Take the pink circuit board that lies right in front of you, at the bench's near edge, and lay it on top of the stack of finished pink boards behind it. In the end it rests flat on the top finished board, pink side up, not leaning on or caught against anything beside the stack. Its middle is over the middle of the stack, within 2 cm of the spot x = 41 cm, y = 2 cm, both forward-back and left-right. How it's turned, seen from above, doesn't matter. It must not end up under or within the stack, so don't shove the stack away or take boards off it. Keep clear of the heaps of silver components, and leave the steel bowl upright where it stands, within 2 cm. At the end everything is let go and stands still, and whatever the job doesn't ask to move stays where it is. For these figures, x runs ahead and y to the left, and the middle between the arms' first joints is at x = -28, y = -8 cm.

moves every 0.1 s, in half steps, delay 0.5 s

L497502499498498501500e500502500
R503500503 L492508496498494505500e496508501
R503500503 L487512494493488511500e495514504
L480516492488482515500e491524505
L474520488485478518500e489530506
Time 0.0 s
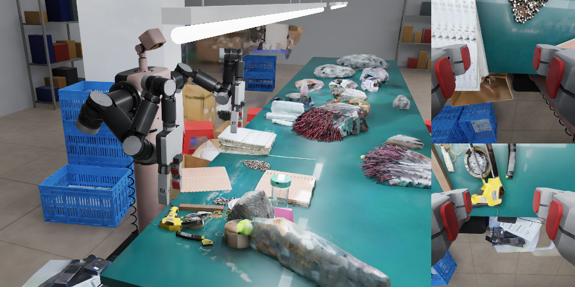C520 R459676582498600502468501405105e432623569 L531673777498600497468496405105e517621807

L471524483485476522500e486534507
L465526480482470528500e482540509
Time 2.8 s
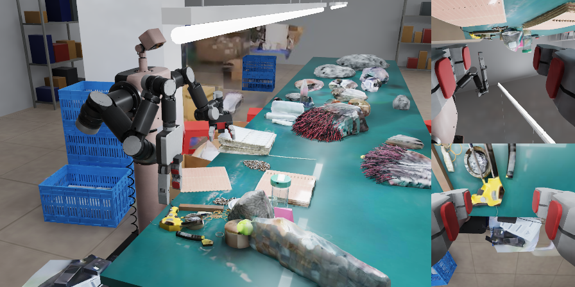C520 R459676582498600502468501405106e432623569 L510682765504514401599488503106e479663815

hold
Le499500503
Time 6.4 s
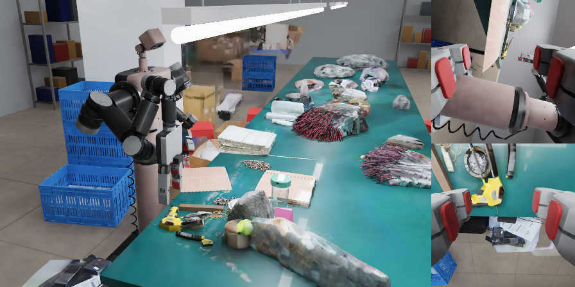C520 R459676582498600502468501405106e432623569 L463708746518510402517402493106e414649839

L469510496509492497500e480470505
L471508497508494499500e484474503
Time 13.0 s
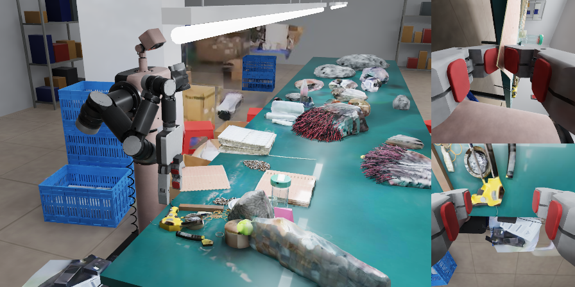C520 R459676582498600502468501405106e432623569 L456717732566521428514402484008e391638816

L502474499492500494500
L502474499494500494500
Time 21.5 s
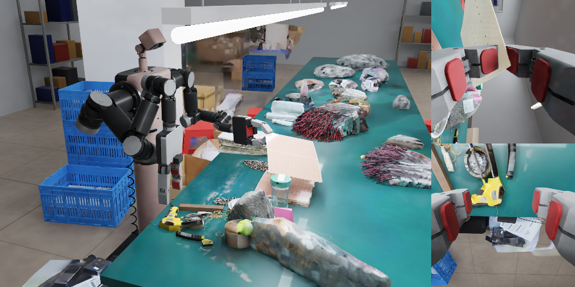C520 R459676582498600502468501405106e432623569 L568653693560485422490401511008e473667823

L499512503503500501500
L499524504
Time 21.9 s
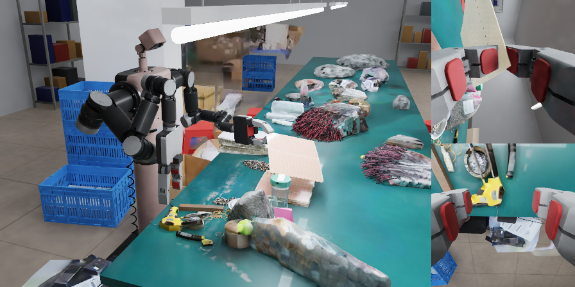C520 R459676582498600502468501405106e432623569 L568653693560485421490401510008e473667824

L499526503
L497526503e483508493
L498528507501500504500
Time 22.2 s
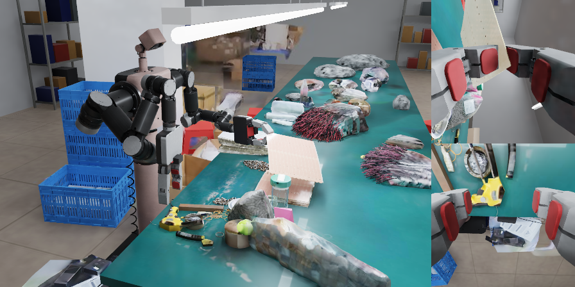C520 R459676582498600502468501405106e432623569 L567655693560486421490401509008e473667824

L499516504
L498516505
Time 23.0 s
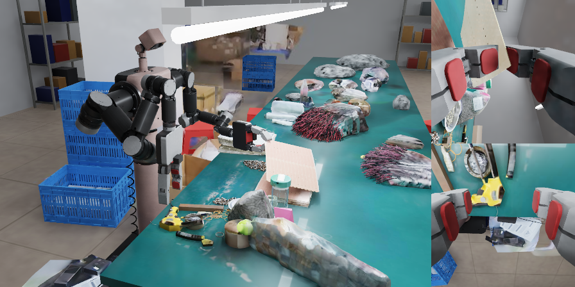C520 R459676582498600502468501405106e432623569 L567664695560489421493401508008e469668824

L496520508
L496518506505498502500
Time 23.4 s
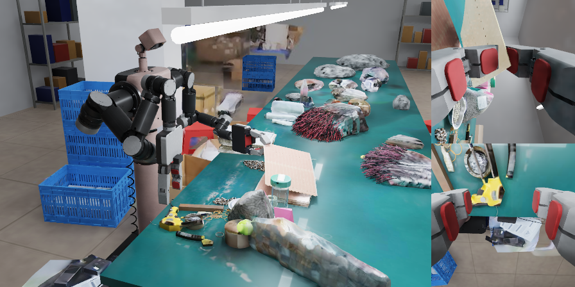C520 R459676582498600502468501405106e432623569 L566669697560489421493401508008e466669823

L493526509506502506500
L494524508508500506500
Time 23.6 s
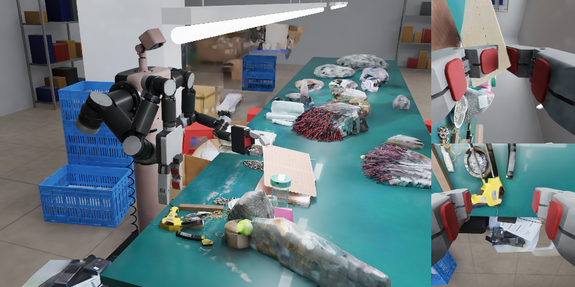C520 R459676582498600502468501405106e432623569 L565672698560489421493401508008e465669823

L494526506508500506500
L494526506506500506500
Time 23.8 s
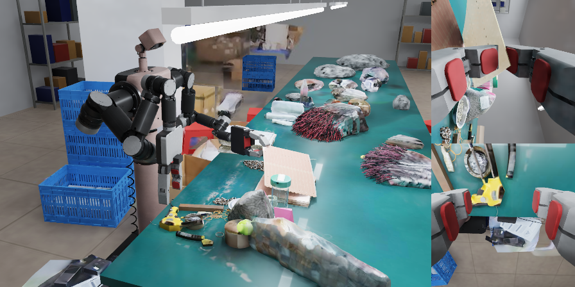C520 R459676582498600502468501405106e432623569 L565673698561492421495400505008e465669824

L494526506506500506500
L494524506508500504500
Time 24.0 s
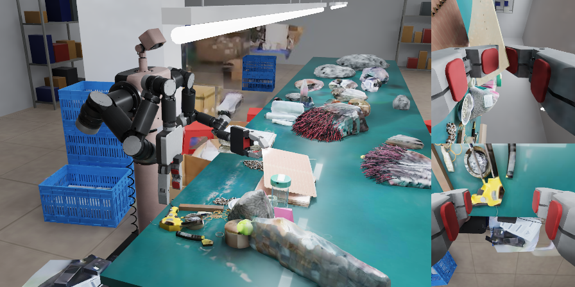C520 R459676582498600502468501405106e432623569 L564676699561496421497400503008e466668827

L496524506508500504500
L495526504506500506500
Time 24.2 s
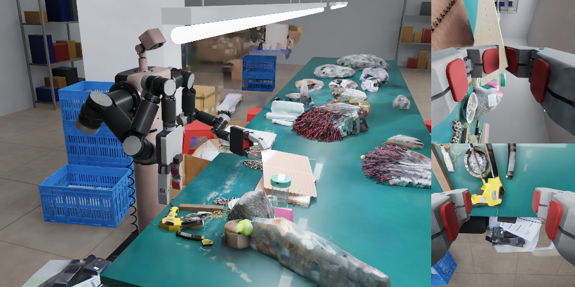C520 R459676582498600502468501405106e432623569 L564678700561499421499400500008e466667828

L495526504506500506500
L496524506508500506500
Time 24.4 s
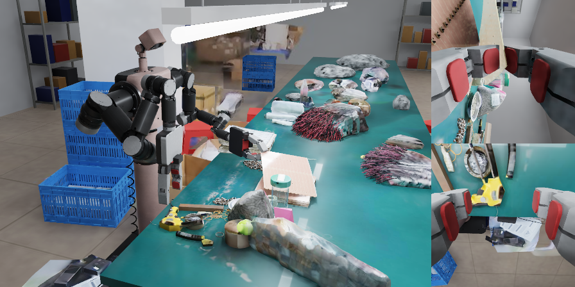C520 R459676582498600502468501405106e432623569 L563682701561503421502400497008e467666830

L496522506508500504500
L497522503506500504500
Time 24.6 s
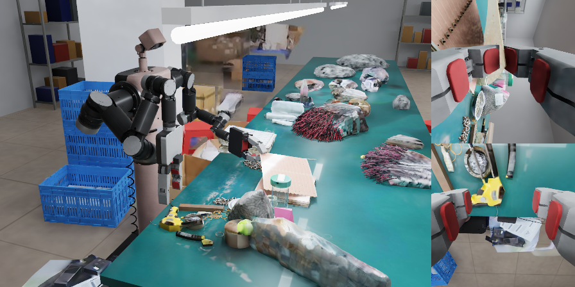C520 R459676582498600502468501405106e432623569 L562685701561507421503400494008e468665832

L499522503506500504500
L498518501506502504500
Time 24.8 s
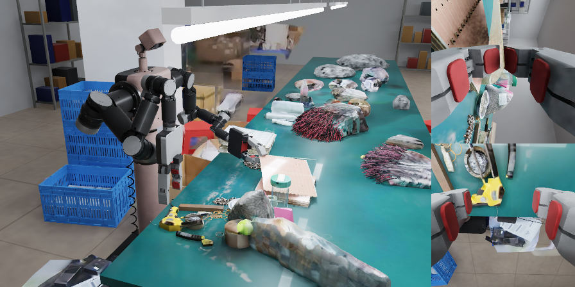C520 R459676582498600502468501405106e432623569 L562688702561510421506401492008e469664833

L496516501e520488508
L499514503503500503500
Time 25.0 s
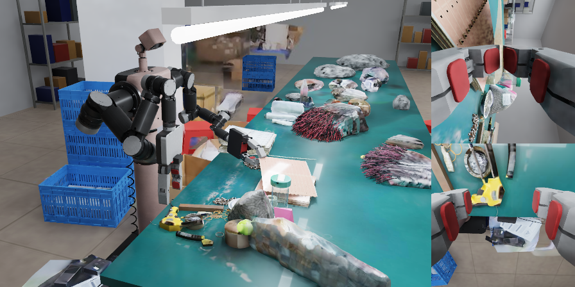C520 R459676582498600502468501405106e432623569 L561690703561513422507401489008e470663834

L498514501505500502500
L498512501505500502500
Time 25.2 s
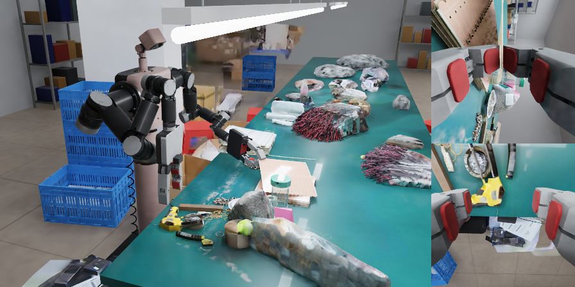C520 R459676582498600502468501405106e432623569 L561692703560516422509401487008e471663834

L498506501
L500506500
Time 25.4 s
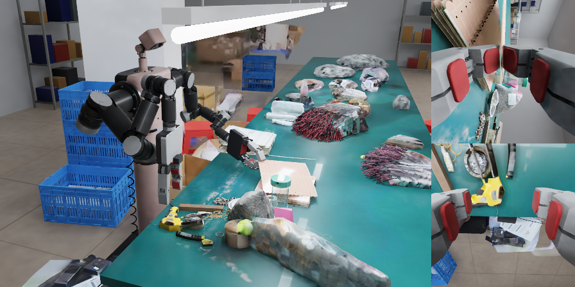C520 R459676582498600502468501405106e432623569 L561694703560518422511402486008e473662835

L500508500503500501500
L501510502
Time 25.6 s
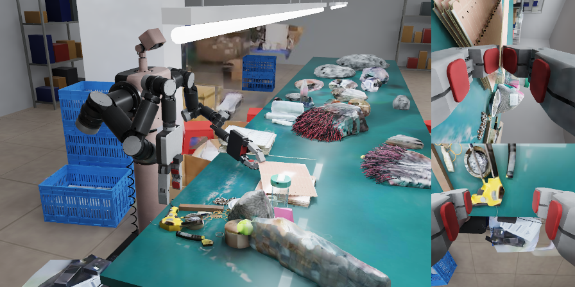C520 R459676582498600502468501405106e432623569 L561696703560520422513402484008e475660836

L500508500
L500508500503500501500
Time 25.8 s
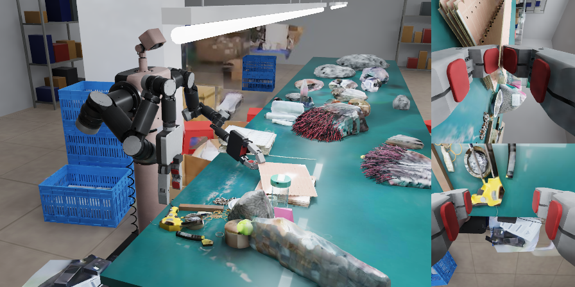C520 R459676582498600502468501405106e432623569 L560697703559522423513402482008e476660836

L500506500e517490505
L498504501501500502500
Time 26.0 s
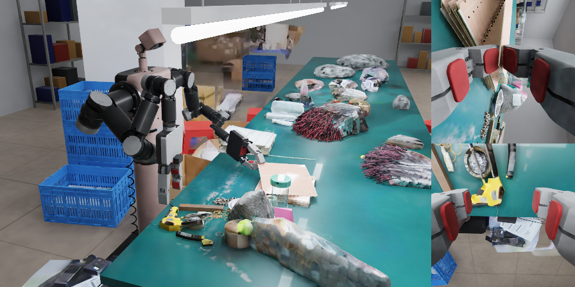C520 R459676582498600502468501405106e432623569 L560698703559523423514403482008e476660836

L498504501
L500504500503500501500
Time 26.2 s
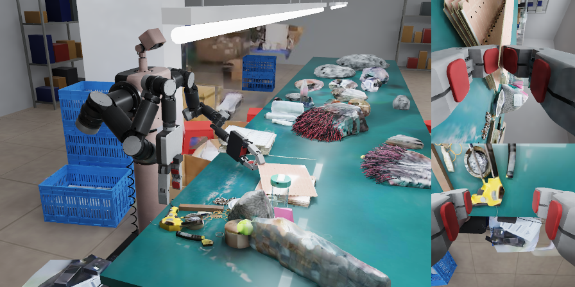C520 R459676582498600502468501405106e432623569 L560699703559524423514403481008e477660836

L500504500
L500504500
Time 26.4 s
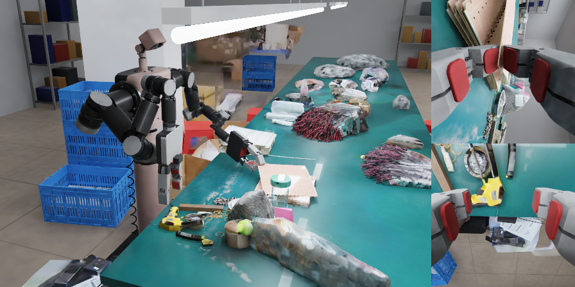C520 R459676582498600502468501405106e432623569 L560700703559524423515403481008e478659836

L500504500
L501504502503500501500
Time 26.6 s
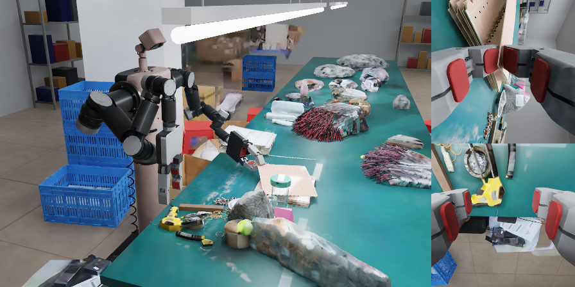C520 R459676582498600502468501405106e432623569 L560700704559525423515403480008e479658836

L501504502
L500504500
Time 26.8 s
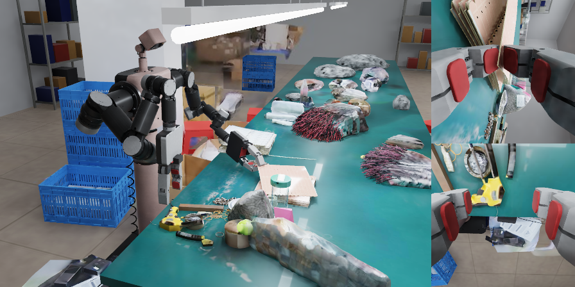C520 R459676582498600502468501405106e432623569 L560701704559526423515403479008e479658836

L500504500
L500504500501500502500
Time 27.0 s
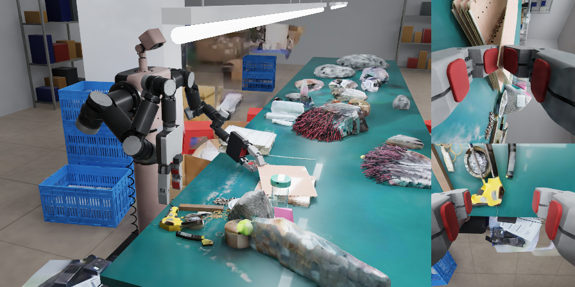C520 R459676582498600502468501405106e432623569 L560701704559526423516403479008e480658836

L500506500
hold
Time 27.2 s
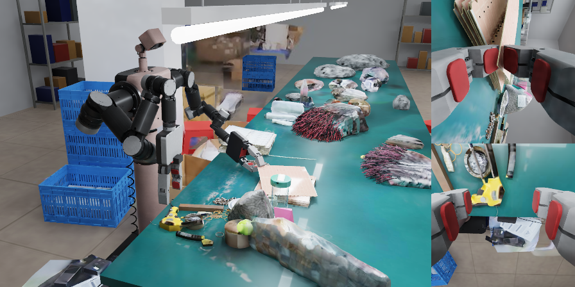C520 R459676582498600502468501405106e432623569 L560702704559527424516404478008e480658836

hold
hold
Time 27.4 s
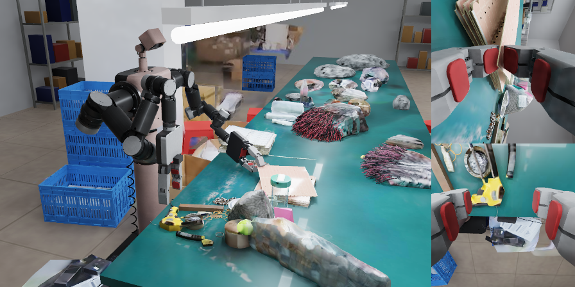C520 R459676582498600502468501405106e432623569 L560702704559527424516404478008e481658836

hold
hold
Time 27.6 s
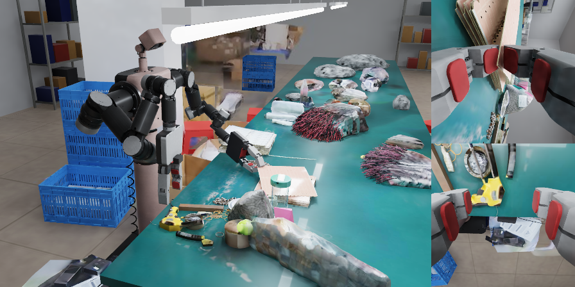C520 R459676582498600502468501405106e432623569 L560703704558528424517404478008e481657836

L500500500502500499540
L500500500502500499540
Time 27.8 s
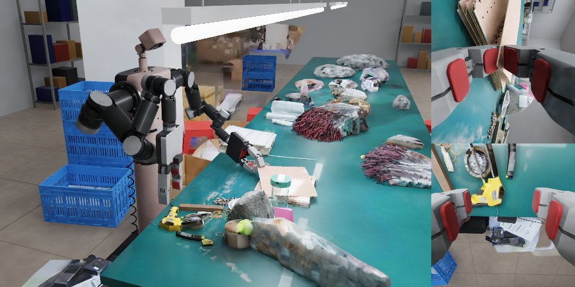C520 R459676582498600502468501405106e432623569 L560703704558528424517404478008e481657836

L500500500500500500519
L500500500500500500508
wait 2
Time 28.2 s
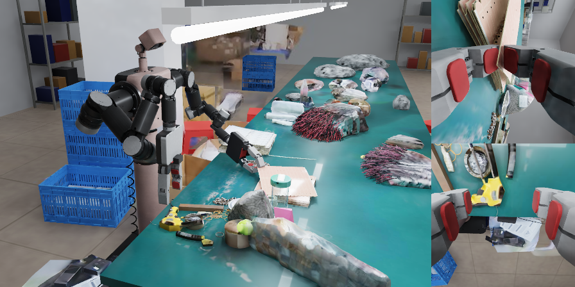C520 R459676582498600502468501405106e432623569 L560703704558528424517404477038e481657836

hold
hold
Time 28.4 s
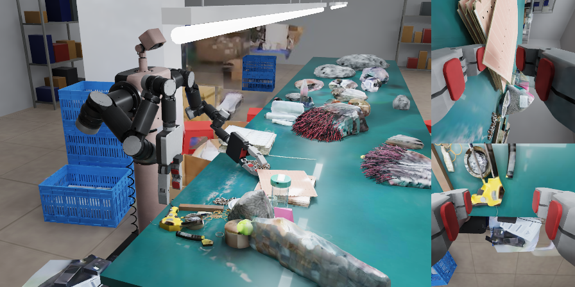C520 R459676582498600502468501405106e432623569 L560703704558528424517404477051e481657836

hold
hold
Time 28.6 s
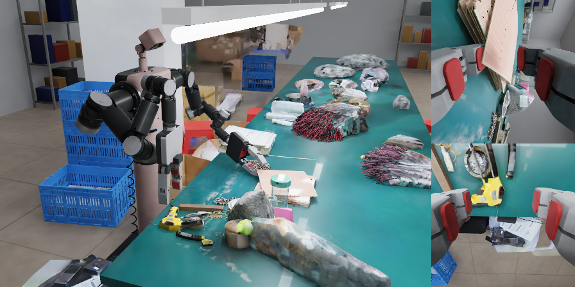C520 R459676582498600502468501405106e432623569 L560703704558528424517404477053e481657836

hold
hold
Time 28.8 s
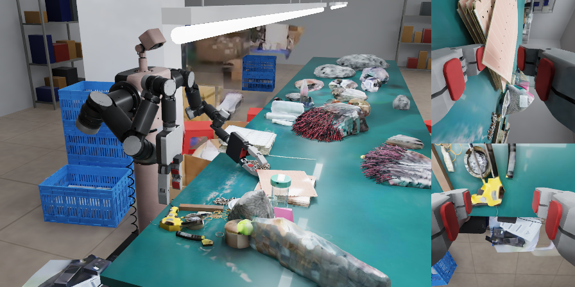C520 R459676582498600502468501405106e432623569 L560703704558528424517404477055e481657836

L493500511
L486500520
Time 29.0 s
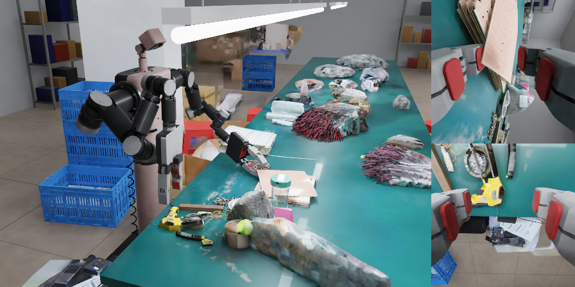C520 R459676582498600502468501405106e432623569 L560703704558528424517404477056e481657836

L485502518
L485502518
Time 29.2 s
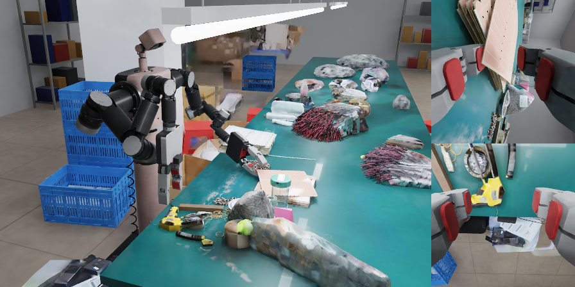C520 R459676582498600502468501405106e432623569 L560703704558528424517404477055e481657836

L484500521
L485502522
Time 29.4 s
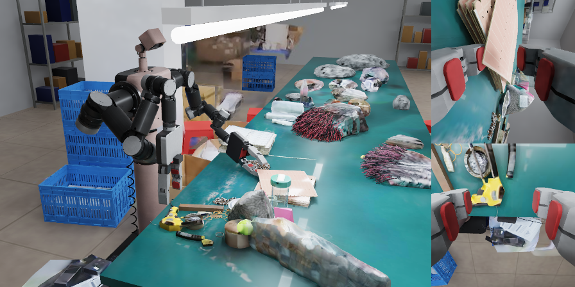C520 R459676582498600502468501405106e432623569 L559703704558528424517404477054e480657837

L483502523
L490502514
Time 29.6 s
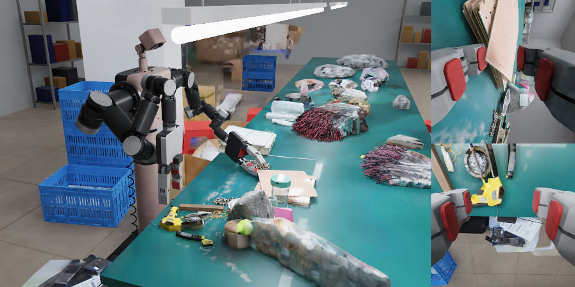C520 R459676582498600502468501405106e432623569 L558703706558528424517404477054e479657839

L492500513
L486496520
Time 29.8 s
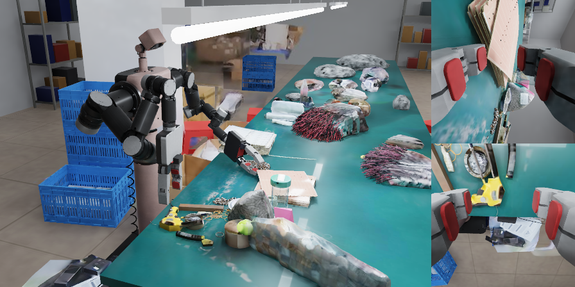C520 R459676582498600502468501405106e432623569 L556703709558528424517404477056e476657841

L484498521498500501500
L488498515
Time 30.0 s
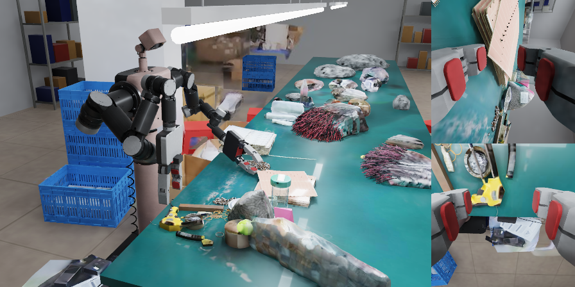C520 R459676582498600502468501405106e432623569 L554703711558528424517404477055e475656842

L491490512497500497500
L493480509494500496500e461508503
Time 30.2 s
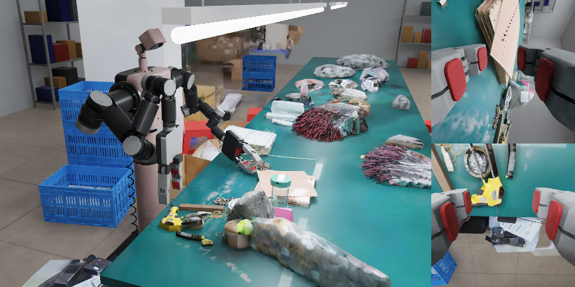C520 R459676582498600502468501405106e432623569 L554703712558528424517404477054e473656844

L494480513494498496500
L496482512495498498500
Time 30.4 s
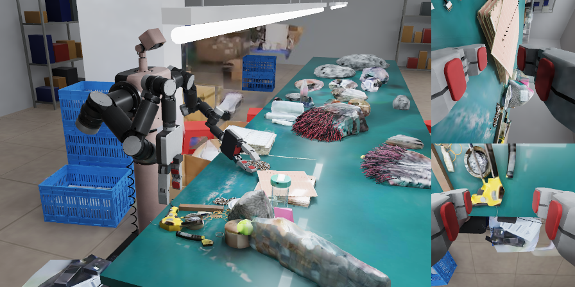C520 R459676582498600502468501405106e432623569 L552703714558528424517404477055e471655845

L496482506495500498500
L497474503494500496500
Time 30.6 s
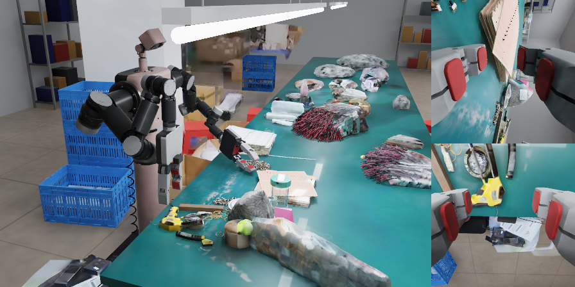C520 R459676582498600502468501405106e432623569 L551702716558527423516404478055e469655847

L499474504494500496500
L499478503495500498500
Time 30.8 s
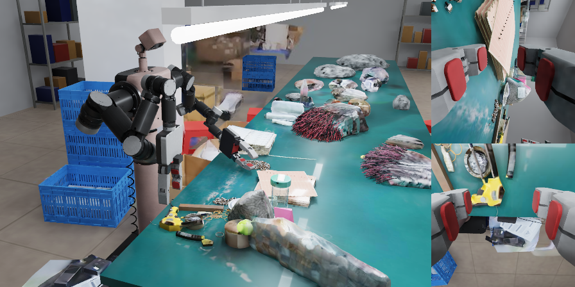C520 R459676582498600502468501405106e432623569 L550700717559524423514403480055e465655847

L499490503
hold
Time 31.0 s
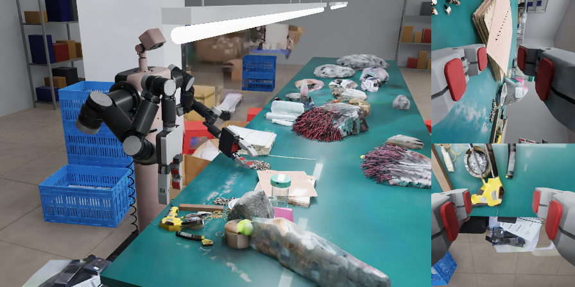C520 R459676582498600502468501405106e432623569 L549698717559522422513403481055e462656847

hold
hold
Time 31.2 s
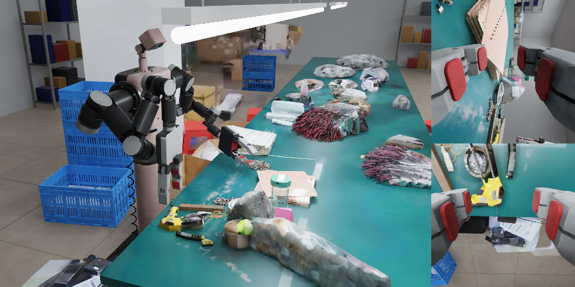C520 R459676582498600502468501405106e432623569 L549694718559519422511402484055e460656848

hold
hold
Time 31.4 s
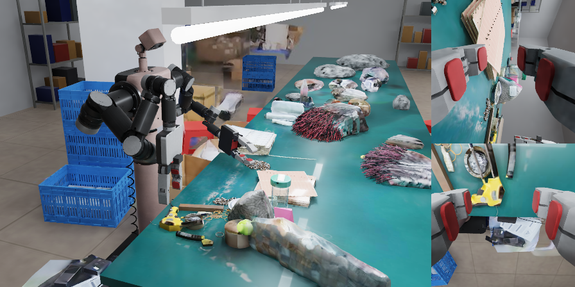C520 R459676582498600502468501405106e432623569 L549693718559518422510402485055e459656848

hold
hold
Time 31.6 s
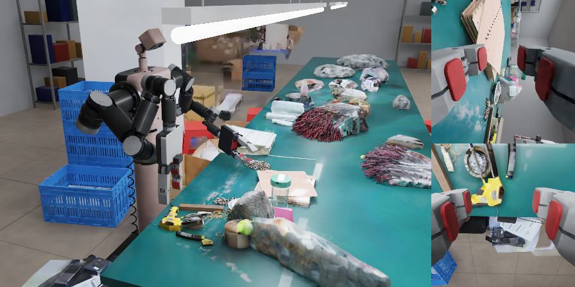C520 R459676582498600502468501405106e432623569 L549693718559518422510402485055e459656848

hold
hold
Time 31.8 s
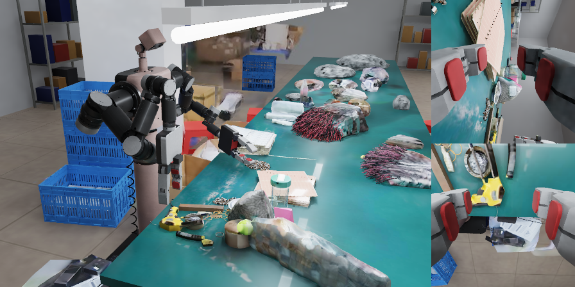C520 R459676582498600502468501405106e432623569 L549693718559518422510402485055e459656848

hold
hold
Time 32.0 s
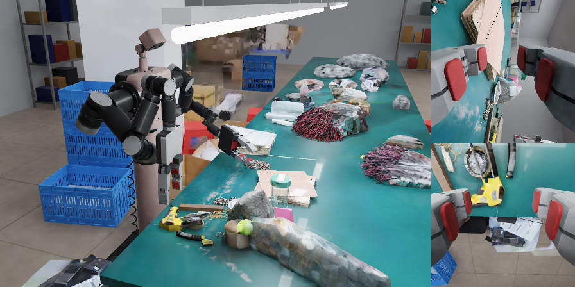C520 R459676582498600502468501405106e432623569 L549693718559518422510402485055e459656848

hold
hold
